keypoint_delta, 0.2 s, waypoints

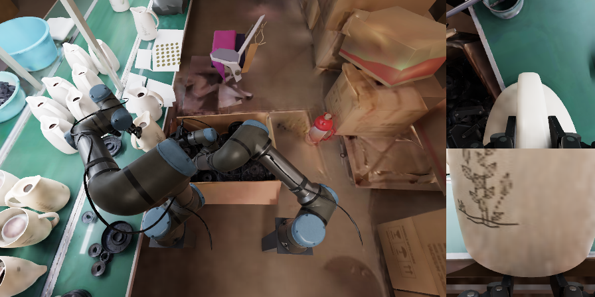R -355 1092 617, -94 35 4, 4 0 100, 40. L -447 902 558, 5 100 0, -92 5 38, 35. Camera 1088, -1 88 47, 100 1 0

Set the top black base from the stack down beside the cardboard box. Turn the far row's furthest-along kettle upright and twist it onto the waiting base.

R500500500500500504500500495 L500500500532498487468501514
